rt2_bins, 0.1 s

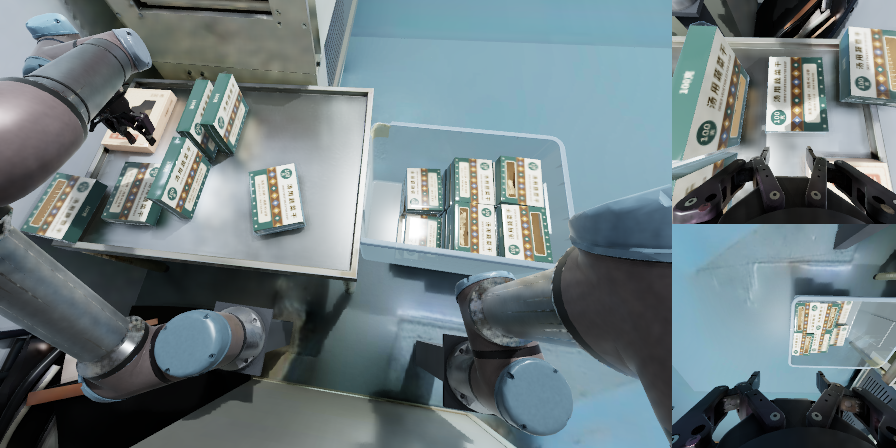R 371 -684 333, 50 -3 -87, 3 100 -1, 88. L 512 710 110, -20 0 -98, -2 100 0, 60. Camera 73 8 766, 34 10 -94, 13 -99 -6

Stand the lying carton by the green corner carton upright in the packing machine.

0 128 128 128 128 128 128 0 128 128 128 128 128 128 81
